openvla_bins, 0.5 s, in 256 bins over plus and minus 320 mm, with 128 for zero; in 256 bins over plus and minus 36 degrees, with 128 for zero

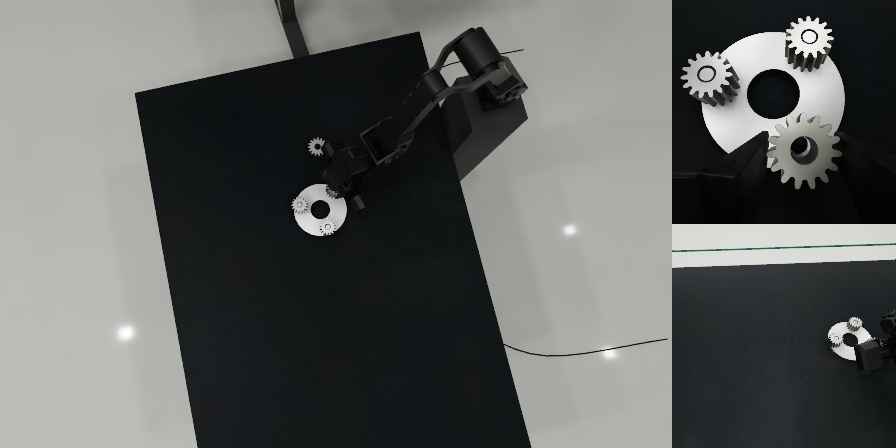R -2 -87 1154, -50 39 77, -48 -87 14, 37. Camera 1185, 0 -16 -99

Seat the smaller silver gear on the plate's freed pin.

128 129 130 128 128 128 0
